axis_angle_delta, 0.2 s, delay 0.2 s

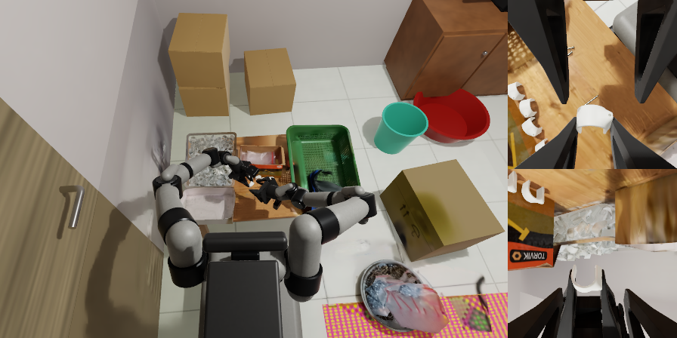R 405 -32 140, 50 72 -49, -82 58 1, 52. L 430 -7 128, -34 -47 -81, -81 58 0, 27. Camera -177 -12 1292, 50 -1 -86, -2 -100 0

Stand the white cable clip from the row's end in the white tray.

right position: -0.2 -3.7 0.6; rotation: -0.20 0.36 -0.91 11.9; gripper: 5.2
left position: -1.6 3.4 1.7; rotation: -0.44 0.15 0.89 12.5; gripper: 2.4
